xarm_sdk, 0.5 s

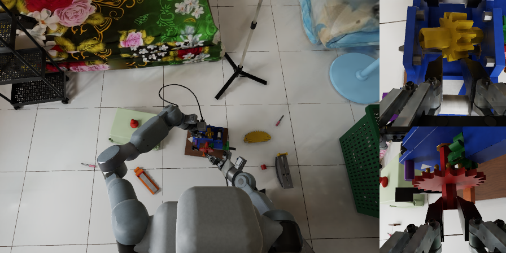R 364 -45 145, 58 57 -58, -8 -67 -74, 17. L 476 -40 160, -6 -59 -81, -99 10 0, 20. Camera 59 51 1515, 32 0 -95, 0 -100 0
right.set_servo_cartesian([363.7, -45.1, 145.4, -128.2, -20.0, -30.7])
right.set_gripper_position(143)
left.set_servo_cartesian([475.8, -39.9, 160.3, -179.8, -36.2, -95.9])
left.set_gripper_position(170)

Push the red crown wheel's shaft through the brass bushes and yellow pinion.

right.set_servo_cartesian([365.3, -44.9, 145.2, -128.2, -19.9, -30.6])
right.set_gripper_position(24)
left.set_servo_cartesian([475.8, -39.0, 164.4, -180.0, -36.1, -95.8])
left.set_gripper_position(0)
